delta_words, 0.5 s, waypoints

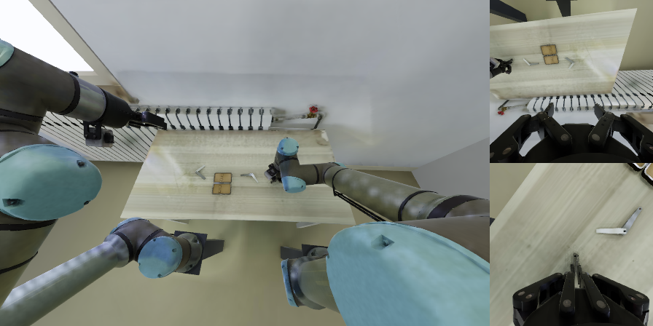R 147 744 301, 0 100 0, -59 0 81, 8. L -316 335 327, 7 88 47, -99 1 12, 88. Camera 770, -3 88 48, 100 4 0

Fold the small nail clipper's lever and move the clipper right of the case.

R left 1 down 12 near 3 tipaway 0 close 8
